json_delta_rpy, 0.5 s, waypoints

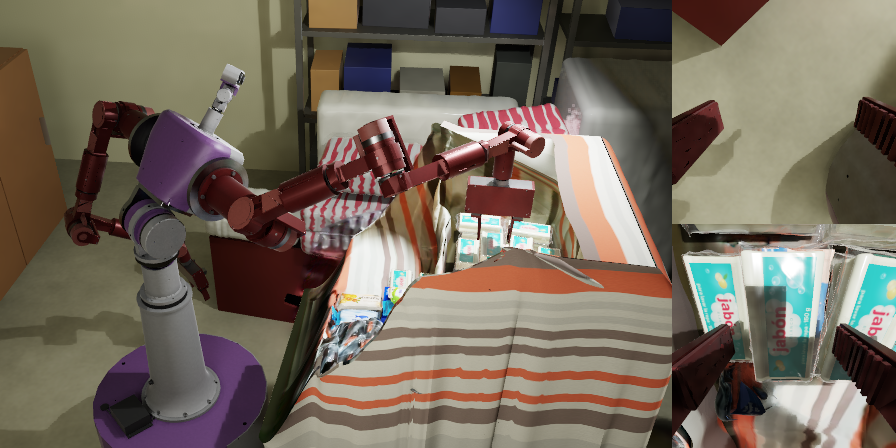R 633 -668 79, 1 -1 -100, 65 -76 1, 68. L 304 398 -616, 24 0 -97, -2 -100 0, 92. Base. Head -43 35. Camera -644 -1592 1156, 52 64 -56, 78 -63 0

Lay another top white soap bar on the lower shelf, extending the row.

{"right": {"position": {"x": 0.0, "y": 7.4, "z": -30.7}, "rotation": {"roll": 0.4, "pitch": 0.6, "yaw": 0.9}}, "left": {"position": {"x": 0.2, "y": 0.0, "z": 0.1}, "rotation": {"roll": 0.0, "pitch": -0.1, "yaw": 0.0}}}
